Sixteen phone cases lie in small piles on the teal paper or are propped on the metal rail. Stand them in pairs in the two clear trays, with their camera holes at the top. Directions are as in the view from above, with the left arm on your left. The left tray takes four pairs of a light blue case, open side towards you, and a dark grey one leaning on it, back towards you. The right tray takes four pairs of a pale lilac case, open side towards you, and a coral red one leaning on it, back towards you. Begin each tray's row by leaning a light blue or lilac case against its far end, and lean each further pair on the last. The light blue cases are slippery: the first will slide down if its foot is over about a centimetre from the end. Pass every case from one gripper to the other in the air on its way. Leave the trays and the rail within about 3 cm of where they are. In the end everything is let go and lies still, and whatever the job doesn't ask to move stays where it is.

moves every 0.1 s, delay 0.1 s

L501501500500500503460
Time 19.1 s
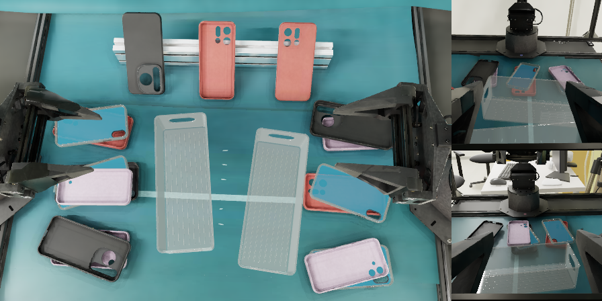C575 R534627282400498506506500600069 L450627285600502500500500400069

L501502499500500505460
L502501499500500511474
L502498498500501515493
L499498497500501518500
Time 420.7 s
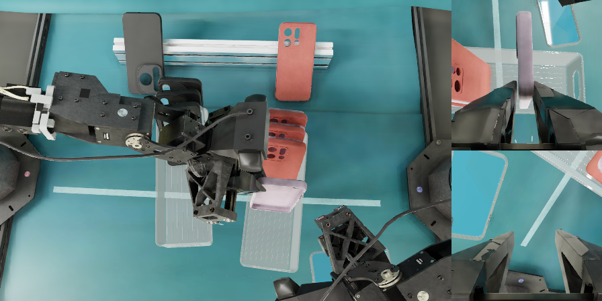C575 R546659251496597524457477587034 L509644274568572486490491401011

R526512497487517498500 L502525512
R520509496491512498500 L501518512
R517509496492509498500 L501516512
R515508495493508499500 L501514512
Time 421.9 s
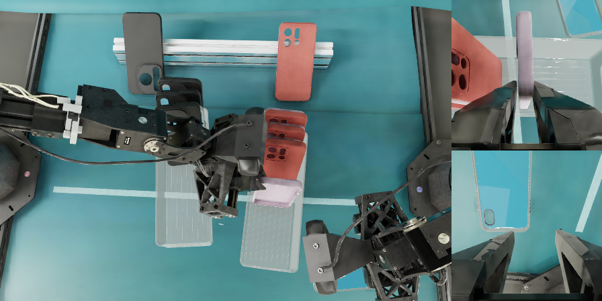C575 R556664250501600503488497599034 L510659278569571487488493401011

R506503495498501498500 L500501508
R504502496 L500500507
R504501495 L500500507
R504502496 L500499507
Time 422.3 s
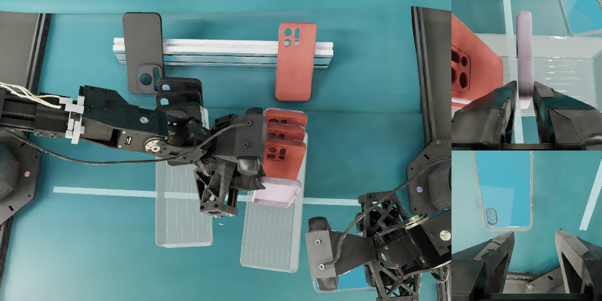C575 R557664250501600502489498599034 L510660279569571487488493401011

R504502495 L500499507
R504501495 L500500507
R504501495 L500500507
R504501495 L500500506
R504501495 L501499503
R504502495 L500499502
R504501495
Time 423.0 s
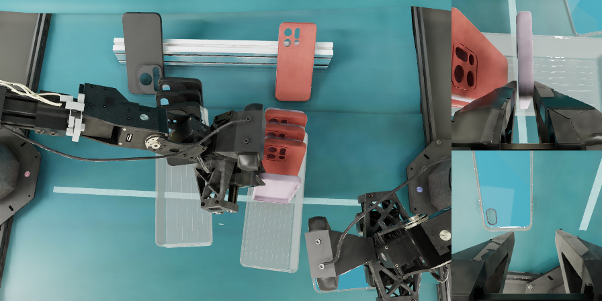C575 R557664250501600502490498599034 L510661280569571488490493401011

R504501495
R504501495 L500498501
R504502495 L500498501
R504501495
R504502496
R504502495 L501497501
R504501495 L501497500
R504502495
R504501495 L501497500
R504501495 L500498501
R504501495 L501498501
R504501495 L500498500
R504501495
R504502495
R504501495 L501499503499500500490
R504502495 L502498506498501500490
R504501495 L502500507497501500490
R504501495 L503501507
R504501495 L503502506
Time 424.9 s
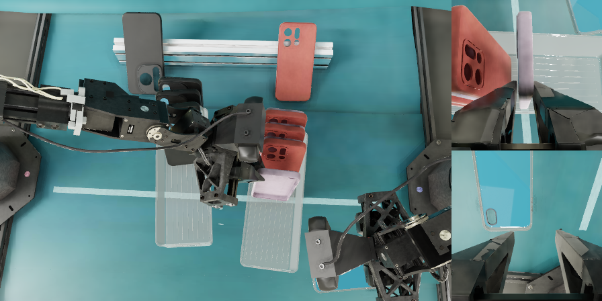C575 R557664250501600502490498599034 L510661282569571486489491401011

R504501495 L503502505
R504501495 L502503502
R504502495 L502504500
R504501495 L502505499
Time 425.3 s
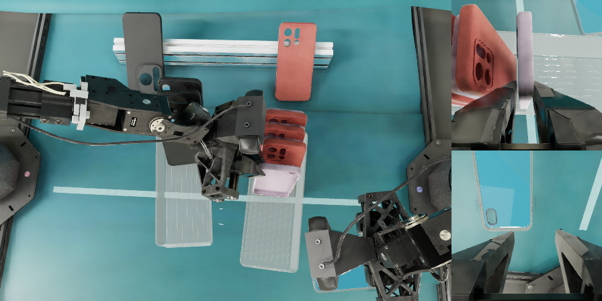C575 R557664250501600502490498599034 L510662284569571485489490401011

R504501495 L502506499
R504501495 L501507499
R504501495 L500507499
R504501495 L499508499
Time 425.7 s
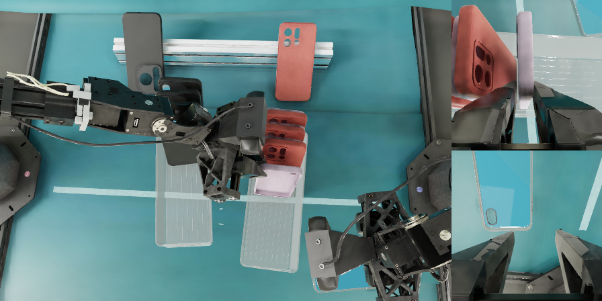C575 R557664250501600502490498599034 L511662284570570485489490401011

R503501496 L500507499
R502501497 L499509499
R502501497 L499509499
R502501497 L499508499
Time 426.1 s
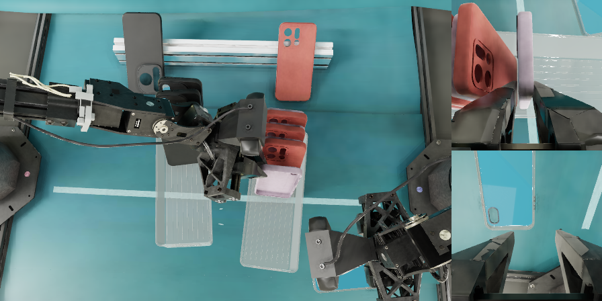C575 R557664249501600501490499599034 L511664284570570485489490401011

R502501497 L498509499
R503502498 L498509499
R502501497 L499510499
R502501497 L499509499
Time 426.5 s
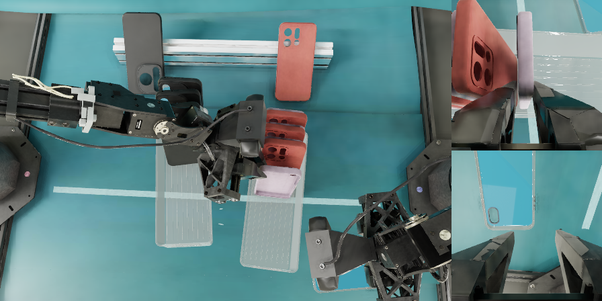C575 R557664249502600501490499599034 L511665284570570485489490401011

R502501498 L499510498
R502501497 L498512499
R502501498 L500500500500500500490
R502501498 L500500500
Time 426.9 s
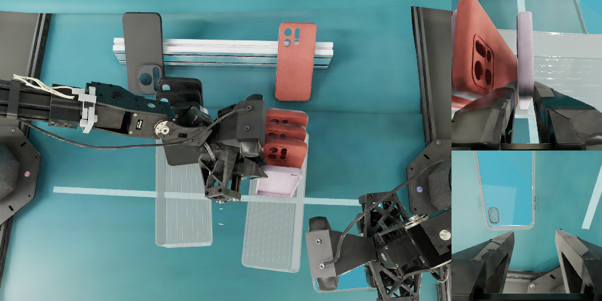C575 R557664249502600501490499599034 L512665284571569485489490401011

R502501497
R502501497
R498508497499500500495
R494515497499500500495
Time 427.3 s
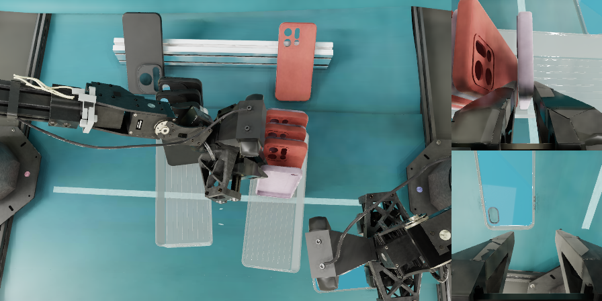C575 R557664249501600501490499600033 L512665284571569486489490401011

R491522497
R490524498
R491523499
R493519499
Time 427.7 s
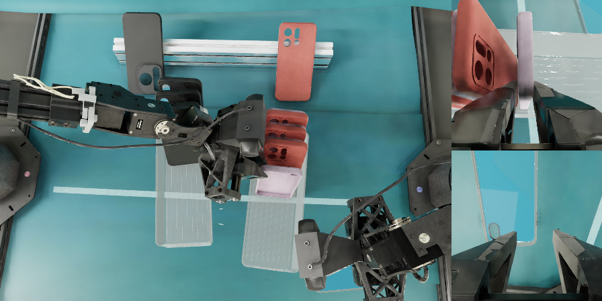C575 R554670249501600501491499600029 L512665284571569485489490401011

R494516499
R497511499
R498509499
R498509499500500500500
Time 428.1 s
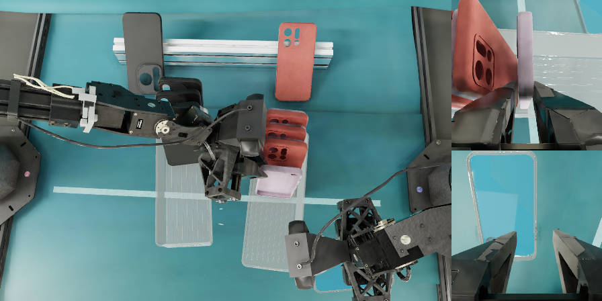C575 R551674249501600501491499600029 L512665284570569485489490401011

R497510499
R497510499
R498511499
R499508499
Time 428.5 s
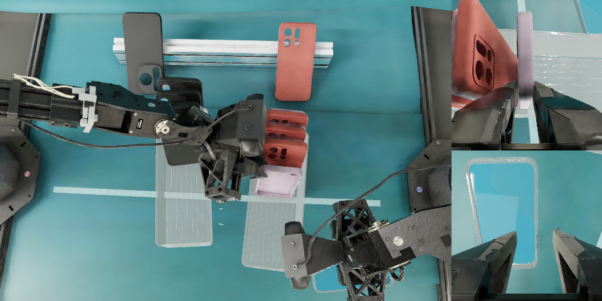C575 R550677249500600500491500600029 L512665284570569485489490401011

R500505499
R501504500
R501502499
R501502499
R501503500
R502503499
R501502499
R501502499
R501502499
R502502499
R502503499
R501502499
R501502499
R501502499
R501502499
R502502499
R501501499
hold
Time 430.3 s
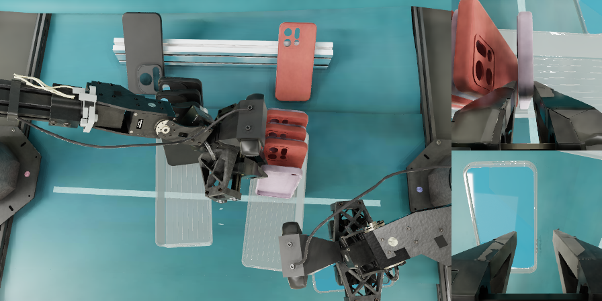C575 R550678249500600501491499600029 L512665284571569485489490401011

R501504500
R502507500
R502509500
R503510500
R503510499500499500500
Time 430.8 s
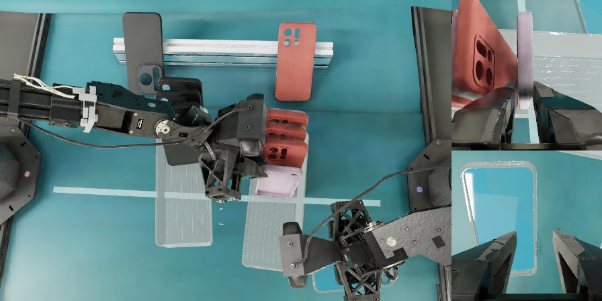C575 R550680249500600501491499600029 L512665284571569485489490401011

R503509499
R503509499
R503509499
R504509499500498500500
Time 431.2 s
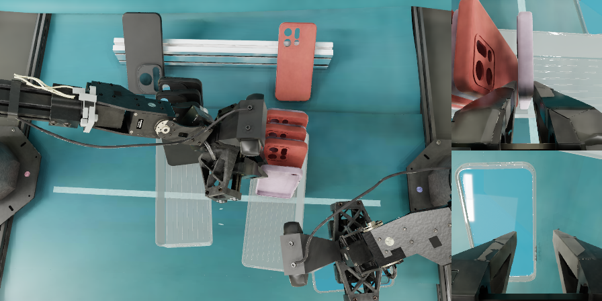C575 R551683249500600501491499600029 L512665284571569485489490401011

R504510499
R504510499
R503507499
R503507498
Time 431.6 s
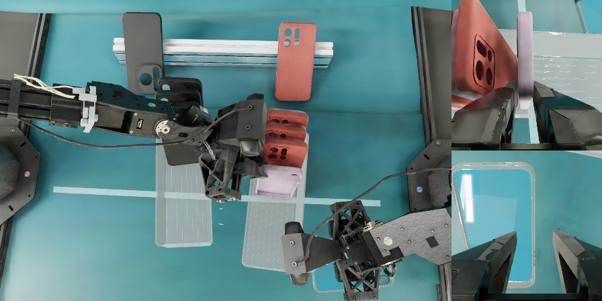C575 R551686250500600501491499600029 L512665284571569485489490401011

R504508498
R504509497
R504509498500498499500
R503509498
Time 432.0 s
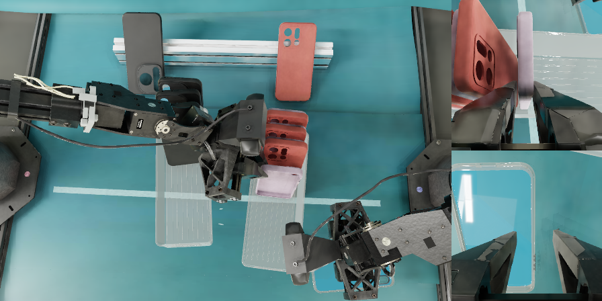C575 R552688250500600501491499600029 L512665284571569485489490401011

R503509498
R502508498
R503509498
R503509498
